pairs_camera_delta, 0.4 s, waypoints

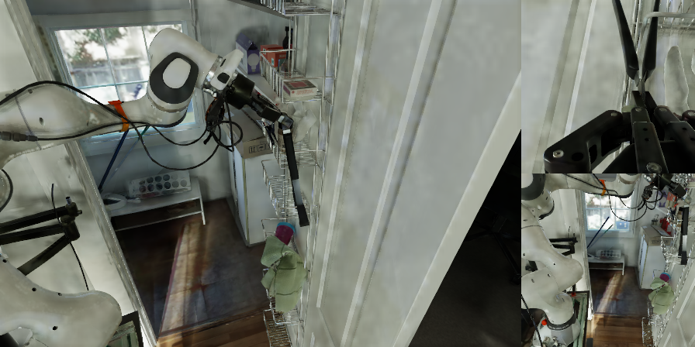R 66 -130 758, 84 47 26, -4 -43 90, 5. Camera 898, 0 -83 -56

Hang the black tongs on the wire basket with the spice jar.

position x=+16 y=+21 z=+23 rotation rx=-1.3 ry=-2.9 rz=+4.8 grip=-5
